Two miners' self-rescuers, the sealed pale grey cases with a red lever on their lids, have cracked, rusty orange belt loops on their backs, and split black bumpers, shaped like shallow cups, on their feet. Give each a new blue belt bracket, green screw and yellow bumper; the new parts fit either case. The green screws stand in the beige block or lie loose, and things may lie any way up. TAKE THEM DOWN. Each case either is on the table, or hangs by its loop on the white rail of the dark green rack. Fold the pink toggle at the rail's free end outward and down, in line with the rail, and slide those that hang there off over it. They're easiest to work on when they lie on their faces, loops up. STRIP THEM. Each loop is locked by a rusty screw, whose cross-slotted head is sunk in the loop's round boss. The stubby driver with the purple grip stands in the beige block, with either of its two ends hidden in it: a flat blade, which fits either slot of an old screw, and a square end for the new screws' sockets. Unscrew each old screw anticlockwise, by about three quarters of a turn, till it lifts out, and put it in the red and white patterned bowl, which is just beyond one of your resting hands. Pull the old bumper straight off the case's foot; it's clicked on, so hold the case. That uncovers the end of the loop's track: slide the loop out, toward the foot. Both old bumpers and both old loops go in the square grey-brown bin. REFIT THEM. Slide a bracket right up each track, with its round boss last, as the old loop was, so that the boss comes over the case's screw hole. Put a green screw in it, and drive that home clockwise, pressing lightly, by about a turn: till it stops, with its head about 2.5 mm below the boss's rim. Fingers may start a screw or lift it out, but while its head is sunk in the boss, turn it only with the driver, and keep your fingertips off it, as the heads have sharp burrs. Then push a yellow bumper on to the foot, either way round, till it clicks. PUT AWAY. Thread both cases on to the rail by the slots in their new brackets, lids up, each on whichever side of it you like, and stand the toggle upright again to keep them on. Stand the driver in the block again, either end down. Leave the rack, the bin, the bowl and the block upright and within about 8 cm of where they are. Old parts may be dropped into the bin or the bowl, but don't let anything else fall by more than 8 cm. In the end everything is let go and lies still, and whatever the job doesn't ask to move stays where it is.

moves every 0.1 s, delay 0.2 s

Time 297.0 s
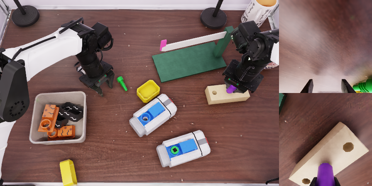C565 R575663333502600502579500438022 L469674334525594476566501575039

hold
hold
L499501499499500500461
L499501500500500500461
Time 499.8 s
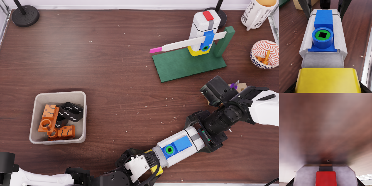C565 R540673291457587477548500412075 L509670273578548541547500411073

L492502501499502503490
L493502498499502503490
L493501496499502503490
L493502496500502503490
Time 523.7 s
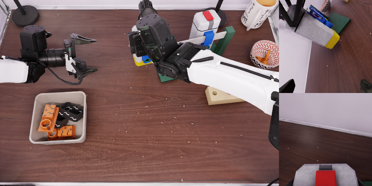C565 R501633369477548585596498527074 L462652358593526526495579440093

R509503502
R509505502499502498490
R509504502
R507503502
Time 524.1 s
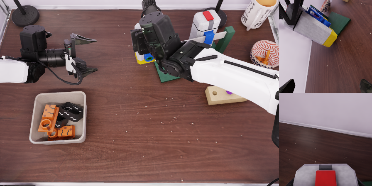C565 R503633370478548585597499526074 L462652358593526526495579440093

R506504501
R504503500
R503504500
R502504500
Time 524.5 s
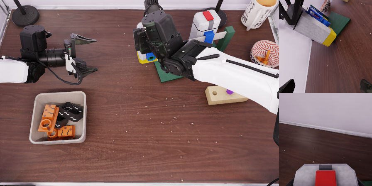C565 R505633370479548585597498525074 L462652358593526526495579440093

R502504500
R502504500
R502503500
R502502500
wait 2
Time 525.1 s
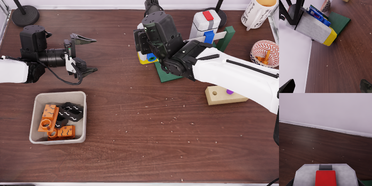C565 R505633370479549585597498525074 L462652358593526526495579440093

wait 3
R501500500
R504500501500499500490
R506500502
R509499503
R509497504501498501490
R507496503501497502490
R506496503501496502490
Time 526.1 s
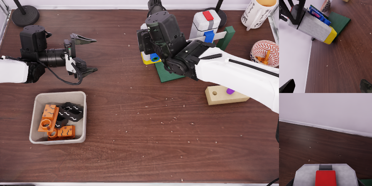C565 R509634371481550585597496524074 L462652358593526526495579440093

R507496503501497502490
R507497503501497502490
R506498503501496502490
R506497503501496501490
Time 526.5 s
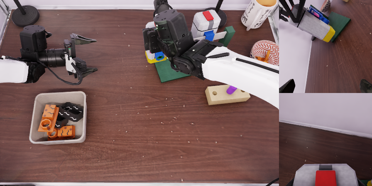C565 R512634372479549585597497525074 L462652358593526526495579440093

R510497504501496501490
R512497505501496502490
R516497506501497502490
R519497507501497502490
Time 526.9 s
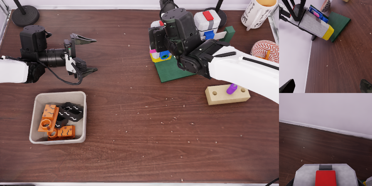C565 R517634373478549585596497526074 L462652358593526526495579440093

R518498507501498501490
R515500506
R507502504
R501503501500497502490
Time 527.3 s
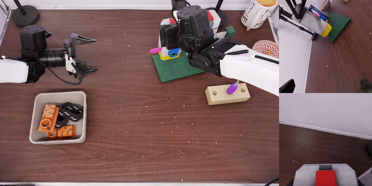C565 R525634376480549585597497525074 L462652358593526526495579440093

R495502500500497502490
R493500499500497502490
R493501499500497502490
R493500499500497502490
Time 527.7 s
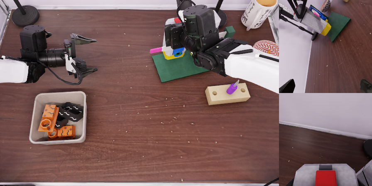C565 R527635376480549585597496525074 L462652358593526526495579440093

R493500499500497502490
R493500499500497502490
R493501499500497502490
R495500500
R496500500
R497500500
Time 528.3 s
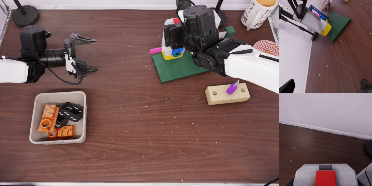C565 R526635376478549584596498527074 L462652358593526526495579440093

hold
hold
hold
R500501501500501500516
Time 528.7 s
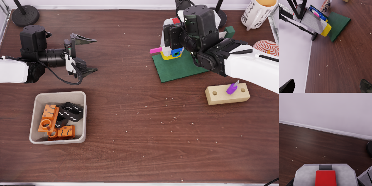C565 R526634376477548584596498528074 L462652358593526526495579440093

R500501501500501499516
R501501501500501499515
R503509498497501497500
R504517493494501495500
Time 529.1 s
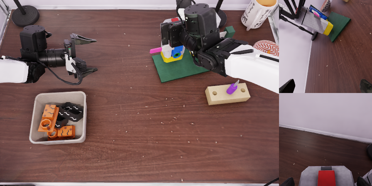C565 R525630377475543587596500528088 L462652358593526526495579440093

R504519488493501495500
R507515480493501495500
R510510471493501495500
R511507463492500495500
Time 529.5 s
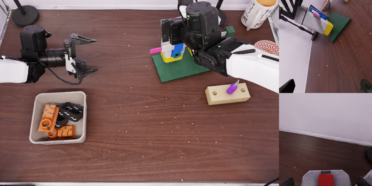C565 R526629377476542587596500527088 L462652358593526526495579440093

R511506460492500495500
R509512467492500495500
R508519473491500495500
R506529482490500495500
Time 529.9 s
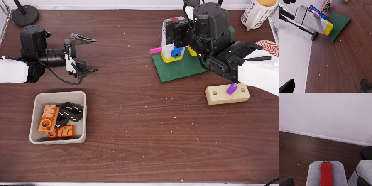C565 R527620368475540588596500528088 L462652358593526526495579440093

R506534487490501494500
R505535489490501494500
R504533490490501494500
R503532491491501495500
